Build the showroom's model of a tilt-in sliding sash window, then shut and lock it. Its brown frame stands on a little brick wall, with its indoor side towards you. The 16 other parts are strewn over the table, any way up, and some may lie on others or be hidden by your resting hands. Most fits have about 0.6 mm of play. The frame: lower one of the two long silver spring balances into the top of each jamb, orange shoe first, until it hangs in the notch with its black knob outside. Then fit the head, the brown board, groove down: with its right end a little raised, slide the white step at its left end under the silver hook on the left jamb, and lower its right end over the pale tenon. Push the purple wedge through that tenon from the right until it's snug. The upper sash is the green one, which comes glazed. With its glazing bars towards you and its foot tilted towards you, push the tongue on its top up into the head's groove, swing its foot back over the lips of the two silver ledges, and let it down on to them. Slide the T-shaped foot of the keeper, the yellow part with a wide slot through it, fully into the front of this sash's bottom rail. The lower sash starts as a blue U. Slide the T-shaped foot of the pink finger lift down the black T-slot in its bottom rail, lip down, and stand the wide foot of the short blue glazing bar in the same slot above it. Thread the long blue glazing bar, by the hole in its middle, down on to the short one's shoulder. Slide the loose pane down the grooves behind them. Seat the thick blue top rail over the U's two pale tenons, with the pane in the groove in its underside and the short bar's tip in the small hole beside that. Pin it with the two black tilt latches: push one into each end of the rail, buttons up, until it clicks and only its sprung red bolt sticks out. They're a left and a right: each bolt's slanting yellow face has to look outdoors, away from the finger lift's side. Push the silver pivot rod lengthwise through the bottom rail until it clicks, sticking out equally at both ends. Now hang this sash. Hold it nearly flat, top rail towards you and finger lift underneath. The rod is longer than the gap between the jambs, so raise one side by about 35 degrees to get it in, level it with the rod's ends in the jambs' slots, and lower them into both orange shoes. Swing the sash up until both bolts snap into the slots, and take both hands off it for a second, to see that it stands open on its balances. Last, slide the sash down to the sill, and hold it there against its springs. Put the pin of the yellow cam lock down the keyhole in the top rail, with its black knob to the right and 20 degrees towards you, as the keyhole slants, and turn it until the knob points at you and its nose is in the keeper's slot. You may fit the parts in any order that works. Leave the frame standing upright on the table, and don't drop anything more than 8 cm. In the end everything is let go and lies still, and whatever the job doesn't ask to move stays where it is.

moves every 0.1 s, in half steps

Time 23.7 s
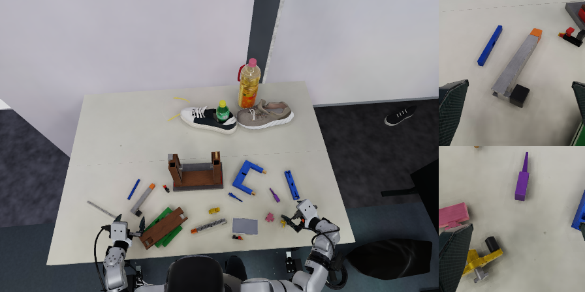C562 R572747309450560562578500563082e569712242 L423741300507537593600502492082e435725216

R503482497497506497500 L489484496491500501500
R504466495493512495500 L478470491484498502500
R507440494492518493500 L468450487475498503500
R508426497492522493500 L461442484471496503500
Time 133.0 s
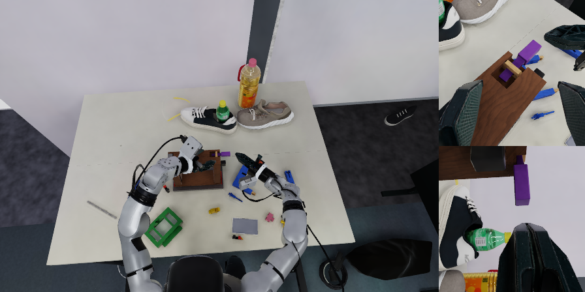C562 R518701346423500564502400503000e557692275 L496693339568553551567484428059e446675280

R514506502
R506506500
R502504501
R498504499
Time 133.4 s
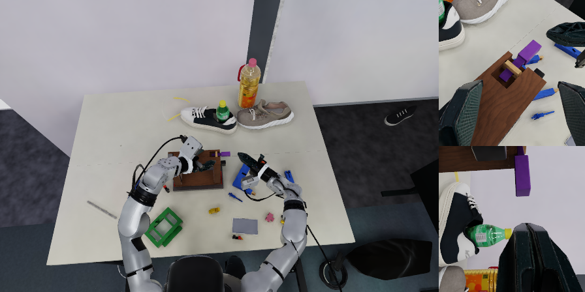C562 R520702346423500564502400503000e557692275 L496693339568553551567484428059e446675280

R498506499
R498506499
R500506500
R498506499
R498504499
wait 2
L487494480504510506522
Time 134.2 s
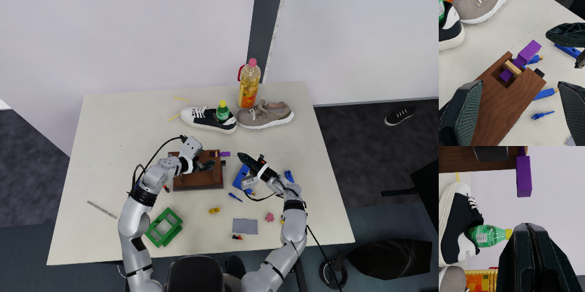C562 R520702346423501564502400503000e557692275 L496693339568553551567484427064e445674279

L474488462506520511522
L460490443507528520512
L454498436509530525500
L466504452507522520500
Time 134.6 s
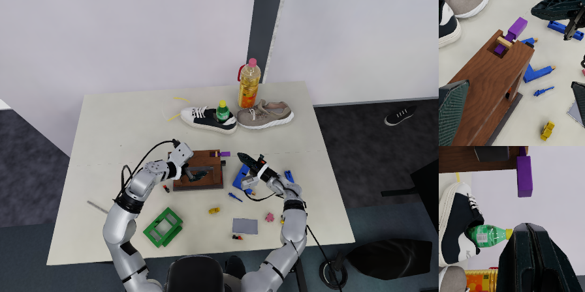C562 R520702346423501564502400503000e557692275 L488690330569557544557494418081e437672275

L466516452506522522500
L460520449506524524500
L460516460507518520500
L464526460506522522500
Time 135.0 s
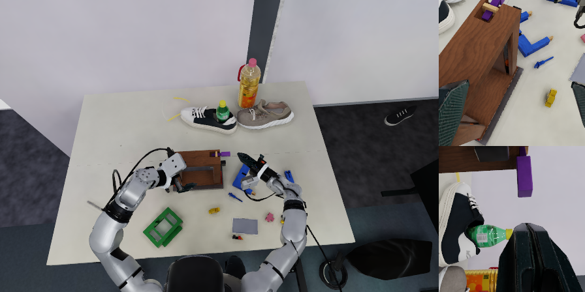C562 R520702346423501564502400503000e557692275 L481692322567564537546503411081e431671269

L458534455507524525500
L462530465506518522500
L467540463506522524500
L464548460504526527500
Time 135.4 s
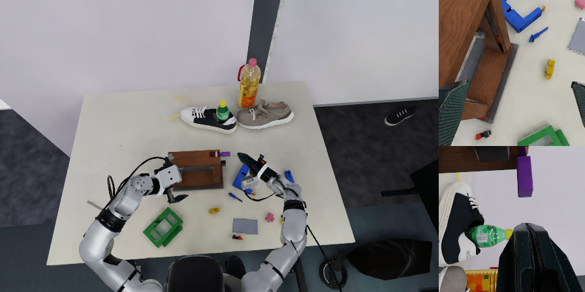C562 R520702346423501564501400503000e557692275 L475696315564570532535510407081e426671265

L467538469504518521500
L471544469502520522500
L467552465502524527500
L460560460503528531500
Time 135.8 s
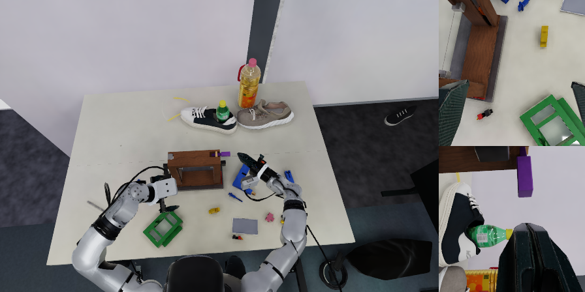C562 R520702346423501564501400503000e557692275 L469703309557578526521517404081e422672260

L463562459502532533500
L466564461500532532500
L466564462498532532500
L467564465498532532500
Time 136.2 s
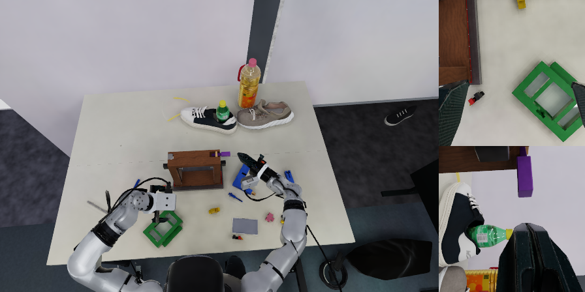C562 R520702346423501564501400503000e557692275 L462715301544588515496519402081e420674256

L467562465498534532500
L468562468496534531500
L467562469496534531500
L468562472497534529500
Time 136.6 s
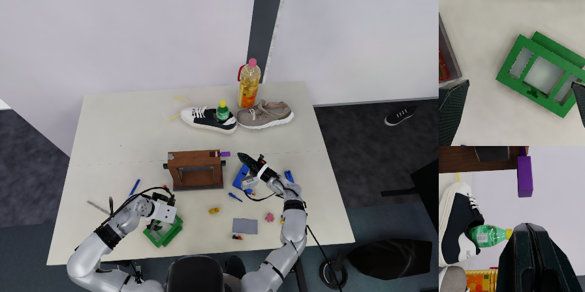C562 R520702346423501564501400503000e557692275 L457724296530595506473515405081e419676255

L470562473497534529500
L472562478497534529500
L475560481497534529500e500526511
L481542488499524519500e499522508
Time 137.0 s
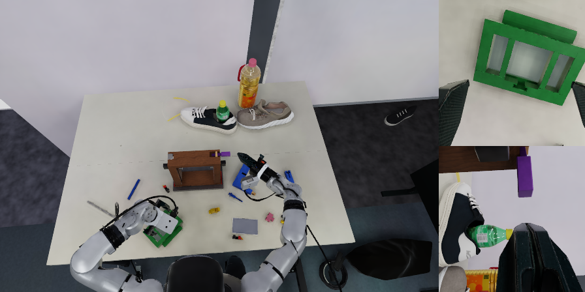C562 R520702346423501564501400503000e557692275 L452735292515599499453507412081e419679257

L485532494502520516500
L489528500503520514500
L489536496500520515500
L490532494497516512500
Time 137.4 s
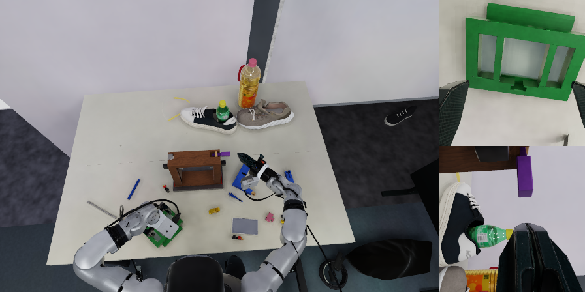C562 R520702346423501564501400503000e557692275 L451739292507600499442504419081e419681258

L491526496501512509500
L493524497500510506500
L494524498500508506500
L496524499499510508500
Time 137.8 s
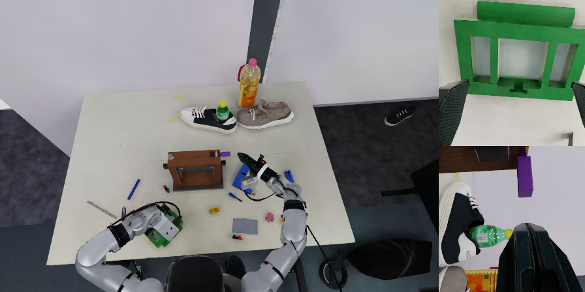C562 R520702346423501564501400503000e557692275 L451742292503600500436502423081e420682260

L494524498501508509500
L494522498500508506500
L494516498
L495510496
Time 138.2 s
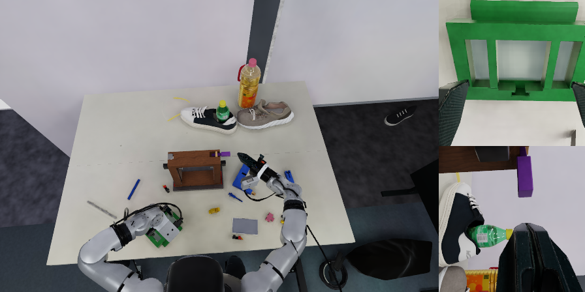C562 R520702346423501564501400503000e557692275 L450744292500600500433500426081e421683261

L495508496
L498506495
L496506494
L496506494
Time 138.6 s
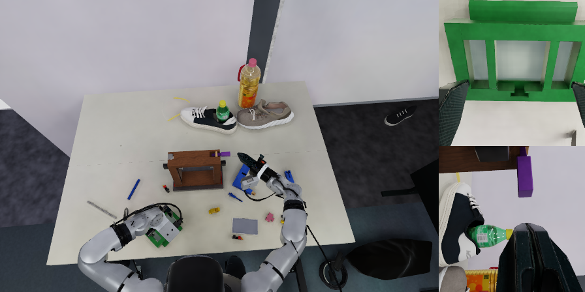C562 R520702346423501564501400503000e557692275 L450745292500600500433500426081e420683261

L497506497
hold
hold
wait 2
L499522502
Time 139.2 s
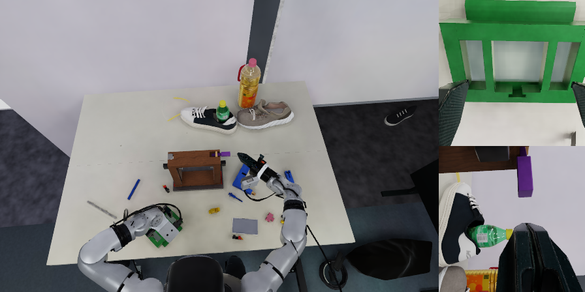C562 R520702346423501564501400503000e557692275 L450746292500600500433500426081e420684261

L499544502
L499546504
L499534504
L499522504
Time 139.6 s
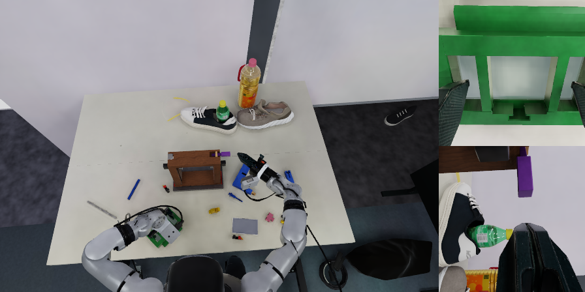C562 R520702346423501564501400503000e557692275 L450753291500600499432499426081e421687262

L497518501
L499512502
L499506502
hold
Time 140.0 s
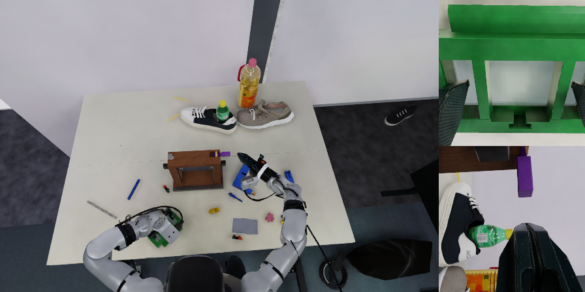C562 R520702346423501564501400503000e557692275 L450755292500600499433500426081e422688263

hold
L500500500500500500460
L500500500500500500460
L500500500500500500460
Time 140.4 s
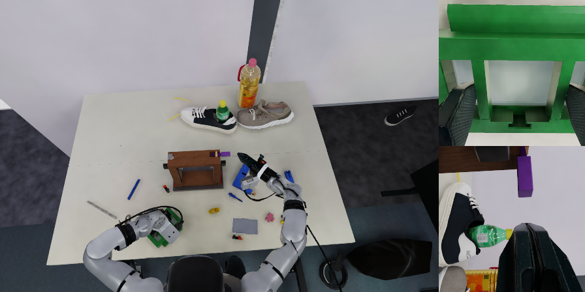C562 R520702346423501564501400503000e557692275 L450755292500600499433499426065e422688263

L500500500500500500460
L500500500500500500460
L500500500500500500460
L500486500
L500472500
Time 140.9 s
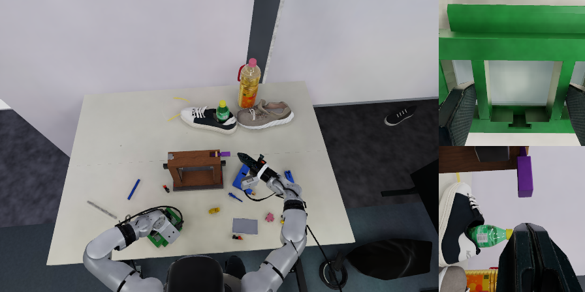C562 R520702346423501564501400503000e557692275 L449754292499600500433499426065e421687262

L502452501
L506440500
L506458500
L507480499
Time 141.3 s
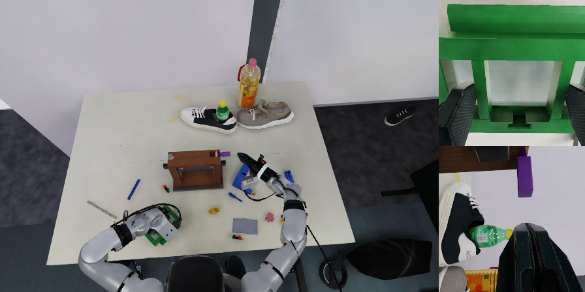C562 R520702346423501564501400503000e557692275 L449747292498600500433499426065e421684261

L506492500
L506492502
L504494501
L504494501
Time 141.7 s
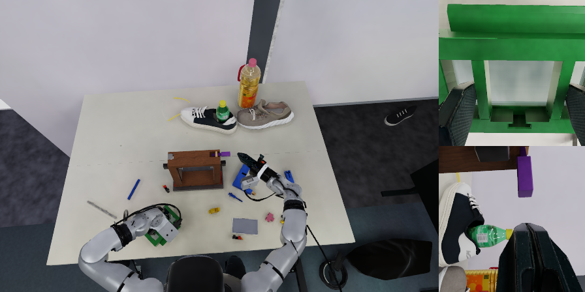C562 R520702346423501564501400503000e557692275 L449747292499600500433499426065e421684261

L504494501
L502496501
hold
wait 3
R496500483498496495540 L507494505503490493490
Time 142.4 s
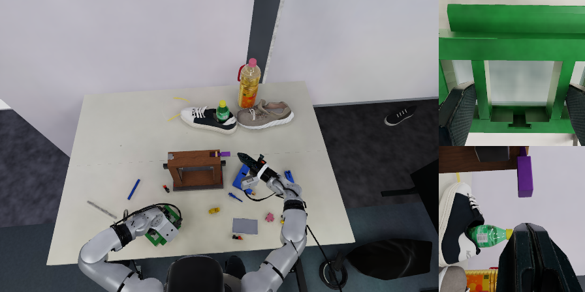C562 R520702346423501564501400503000e557692275 L450746292499600500433500426065e420684261

R489500468497492490540 L513490510509482484490
R478502442493482484540 L519488516511474478490
R469504427492476482529 L522490515512472477490
R474504436493480484515 L517492511508478480490
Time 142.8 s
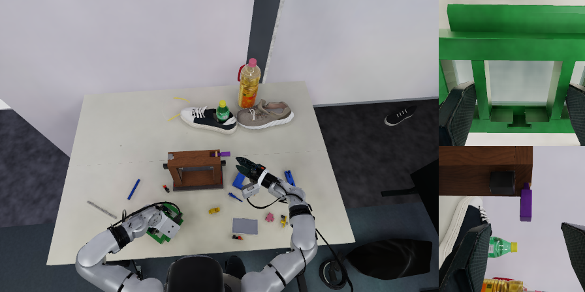C562 R518702338419509557493400506054e562688270 L452744294510599506444510418065e419683259

R472502435491478484505 L515492510508478480490
R473502429490478481500 L518490514508476480490
R475500434493478484500 L516492513509478482490
R472500430493478484500 L516490513510476480490
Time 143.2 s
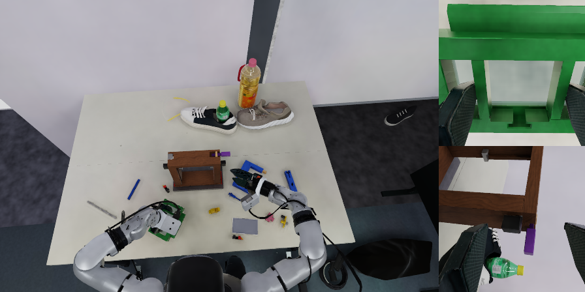C562 R513702325413522545480402509059e566683264 L455742296521597514459522411065e418683257

R472500426492476482500 L516490513511474478490
R478498437493480484500 L514490512507478481490
R475500438493478484500 L517488516510476480490
R478502437493480484500 L520486519512472475490
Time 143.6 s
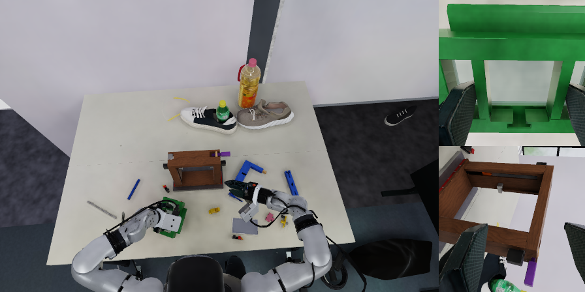C562 R509702314411532533469405510059e568680260 L458740299529593524476531408065e418683255

R486500454496486490500 L523484518514468471490
R492502477498492495500 L522484520514466471490
R498500495 L522482520516466472490
L521482522516466472490
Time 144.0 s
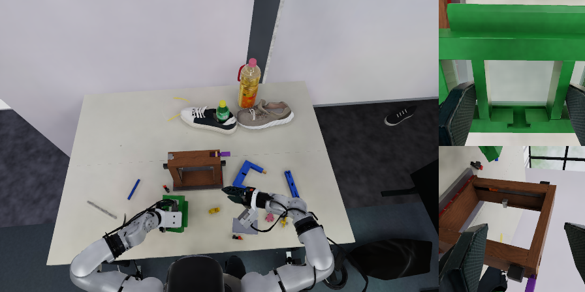C562 R508702309411536528465407509059e568679258 L462738302538584538501541409065e417684254

L521482522514466471490
L521482522514466471490
L522480520514466471490
L524480520516466470490
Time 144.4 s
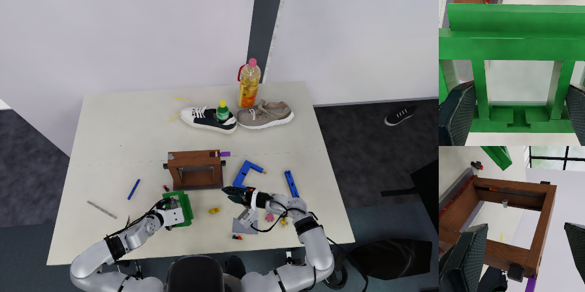C562 R508702309411536528465407509059e568679258 L466735305542573553527546415065e417685253

L524480520516466470490
L522480520514466471490
L522478520514466471490e503534508
L520480521516466472490e505540509
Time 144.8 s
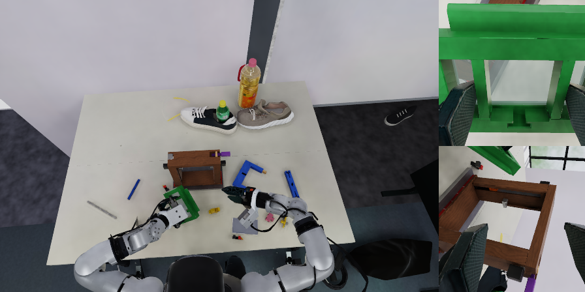C562 R508702309411536528465407509059e568679258 L470733308541562567551545427065e417690255

L519476523516466470490
L517470526520464471490
L519472523518464471490
L520476519516466470490
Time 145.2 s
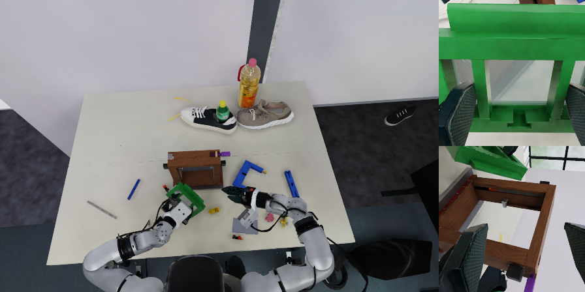C562 R508702309411536528465407509059e568678258 L474729312535548580572541444065e420697257

L516476519516466470490
L516478519516464470490
L513478520516464472490
L513478520516464472490
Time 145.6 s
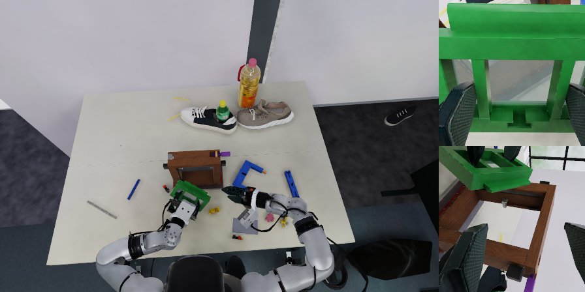C562 R508702309411536528465407509059e568678258 L478726315527537589586532460065e424704260

L511478522516464472490
L511476520516464470490
L511474522519462473490
L511476520519462473490
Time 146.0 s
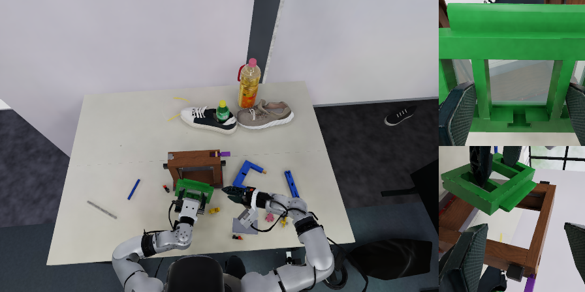C562 R508702309411536528465407509059e568678258 L482723319511525596598516484065e433714264

L510478519517464474490
L507482516516468476490
L503484519513476484490e547534495
L501488520511482489490e537528493
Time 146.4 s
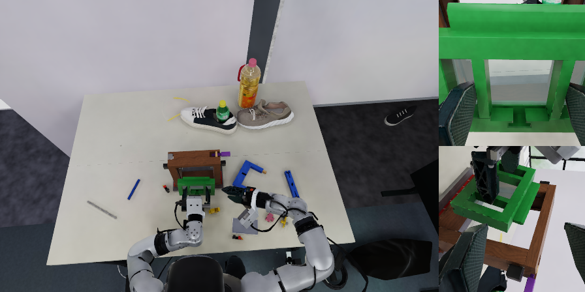C562 R508702309411536528465407509059e568678258 L484721322497519598600503502065e442719265

L498488516509490495490
L498488516507496499490
L501492513
L503490514
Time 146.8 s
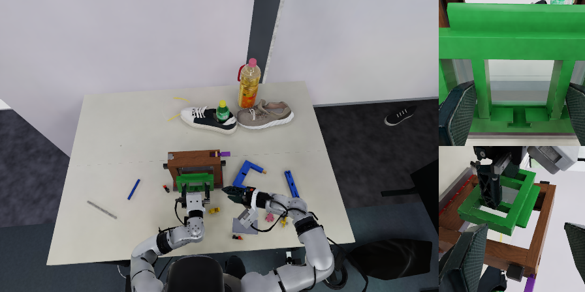C562 R508702309411536528465407509059e568678258 L483721325494518598600502506065e444721265

L505490515505500498490e512508498
L505490515e514508497
L504490512
L500490504
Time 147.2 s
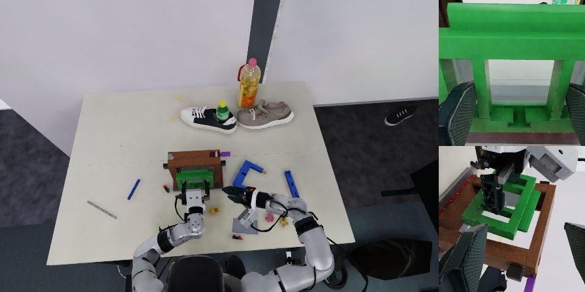C562 R508702309411536528465407509059e568678258 L483720328493518598600502507065e445721265

L504492500
L507490499506502500490
L507490499506502500490
L505490498
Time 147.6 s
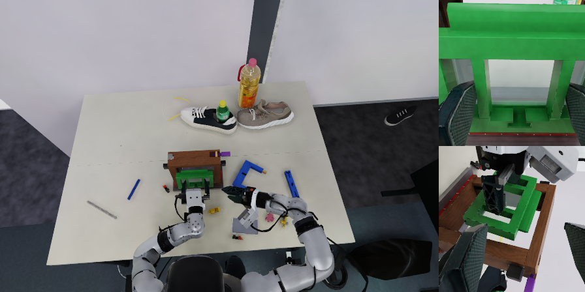C562 R508702309411536528465407509059e568678258 L482720328493517598600502507065e445721265

L506494496
L506496496
L503498497
hold
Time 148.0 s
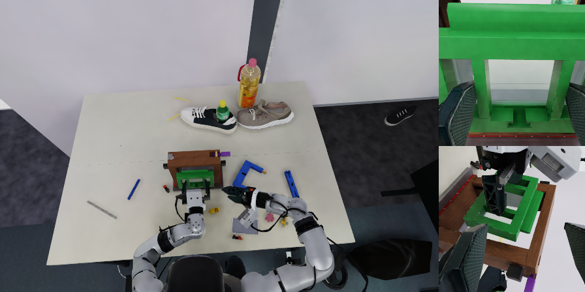C562 R508702309411536528465407509059e568678258 L483719328494515599600502506065e446721265

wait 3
L500500506
L498500514499500497490
L498500521
L496496522
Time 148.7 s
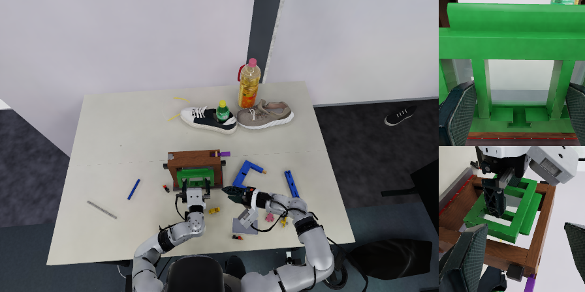C562 R508702309411536528465407509059e568679258 L483720330494516599600501506065e446721266

L497496525
L498498527
L497498533
L498498538
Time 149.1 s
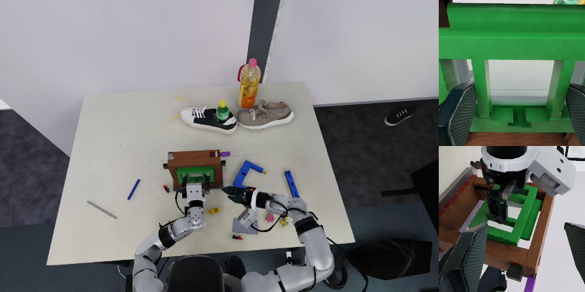C562 R508702309411536528465407509059e568679258 L483720334494516599600501506065e447720267

L497496540
L498496538
L498496527
L499496519
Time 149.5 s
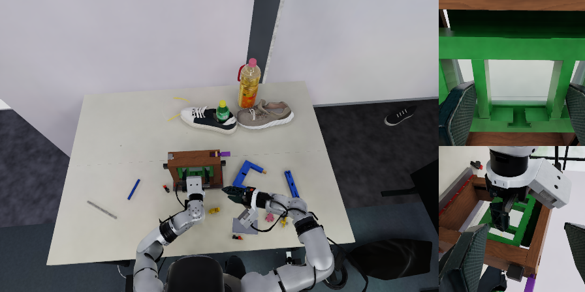C562 R508702309411536528465407509059e568679258 L482720339494517598600501506065e448718269

L499494513
L499492513
L499490513
L498490510
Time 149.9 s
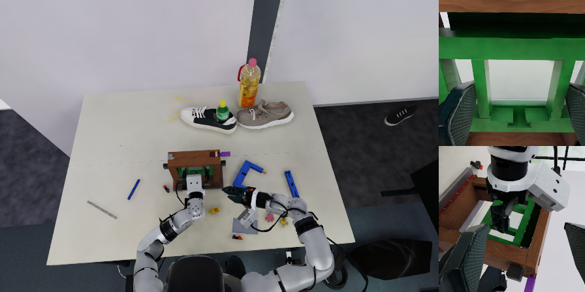C562 R508702309411536528465407509059e568679258 L482720341494517598600501506065e448718270

L500492506
L500488506
L500484506
L500482506
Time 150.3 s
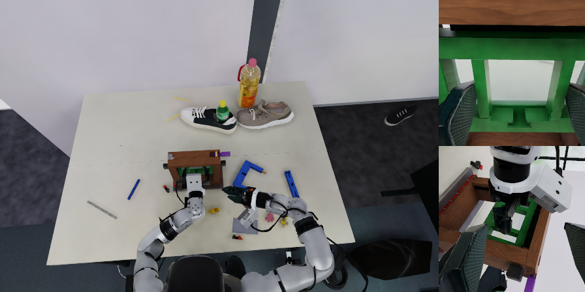C562 R508702309411536528465407509059e568679258 L482719341494516598600501506065e449717270

L500484504
L500482504
L500480504
L500480504
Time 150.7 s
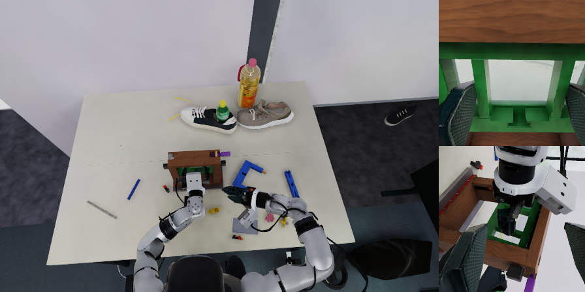C562 R508702309411536528465407509059e568679258 L482717342494516598600501506065e449716271

L500480504
L500484504
L501488503
L501490503
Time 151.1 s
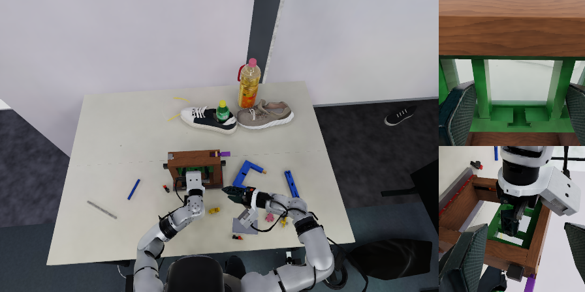C562 R508702309411536528465407509059e568679258 L482716342494517598600501506065e449716271

L501492503
L501492503
L501492503
L501492503
L499496502
L499496502
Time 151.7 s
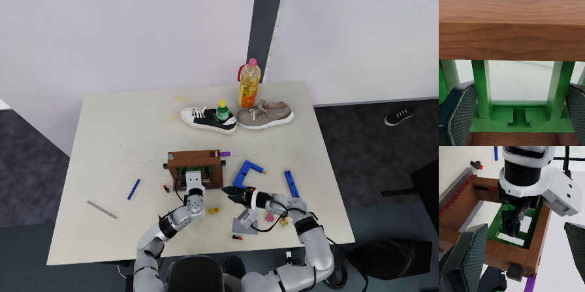C562 R508702309411536528465407509059e568679258 L482716342494517598600501506065e449716272

L500496500
L500496500
L500496500
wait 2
L501500503508500501490
L500500504514500502490
L500500506519500501490
